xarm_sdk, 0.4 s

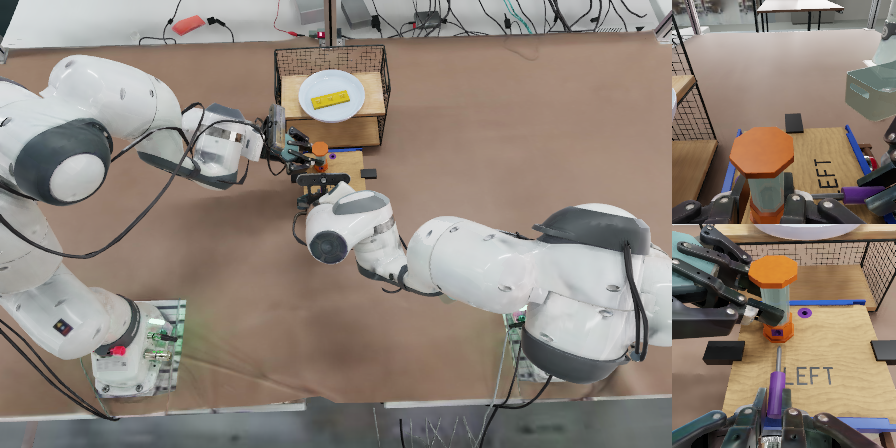R 316 38 119, 70 0 -71, 0 -100 0, 14. L 415 49 142, 2 -88 -48, -100 -1 -2, 27. Camera -185 17 1055, 40 -1 -91, -4 -100 -1
right.set_servo_cartesian([315.6, 38.1, 119.3, -179.8, -44.5, 0.1])
right.set_gripper_position(141)
left.set_servo_cartesian([414.9, 49.3, 141.7, -177.3, -61.3, -91.7])
left.set_gripper_position(276)

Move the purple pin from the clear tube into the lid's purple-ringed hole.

right.set_servo_cartesian([316.6, 40.7, 119.6, -179.7, -44.7, 0.2])
right.set_gripper_position(3)
left.set_servo_cartesian([414.2, 50.1, 141.7, -177.0, -61.8, -91.9])
left.set_gripper_position(576)
